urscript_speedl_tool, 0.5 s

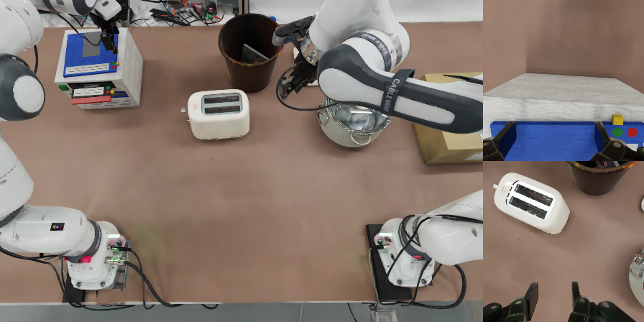R 133 679 457, -20 98 6, 84 14 52, 41. L -473 844 783, -5 100 2, 13 2 -99, 85. Camera 1061, -1 94 35, 100 1 0

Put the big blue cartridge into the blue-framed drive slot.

speedl(in_tool([0.000, 0.000, 0.000, 0.00, 0.00, 0.00]), a=5) # right
rq_move(135) # right
speedl(in_tool([0.000, 0.000, -0.001, 0.01, 0.00, 0.00]), a=5) # left
rq_move(1) # left
